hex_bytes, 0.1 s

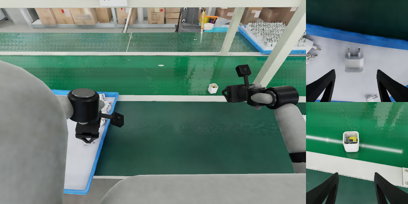R 338 460 499, -14 62 77, 99 1 17, 50. L -231 470 292, -27 96 -5, 14 -1 -99, 58. Base. Camera 539, -1 72 69, 100 1 0

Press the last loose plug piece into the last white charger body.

83E7B68C38188017F471480080080080080080058E800800800
